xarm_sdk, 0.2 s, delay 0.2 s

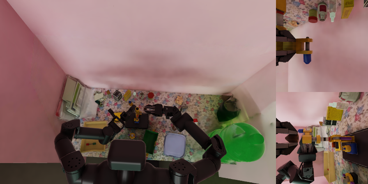R 432 -89 252, 14 94 -32, -99 14 0, 22. L 451 6 214, 78 -63 1, 0 1 100, 20. Camera 65 -43 1399, 40 2 -92, 6 -100 1
right.set_servo_cartesian([431.8, -88.6, 252.5, -179.9, 71.6, -98.2])
right.set_gripper_position(174)
left.set_servo_cartesian([451.5, 5.7, 213.5, 89.7, 0.3, 51.0])
left.set_gripper_position(160)

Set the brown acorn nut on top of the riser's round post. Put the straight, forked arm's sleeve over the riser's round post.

right.set_servo_cartesian([431.7, -88.5, 252.5, -179.8, 71.6, -98.1])
right.set_gripper_position(0)
left.set_servo_cartesian([450.9, 4.8, 201.0, 89.9, 0.5, 50.9])
left.set_gripper_position(0)
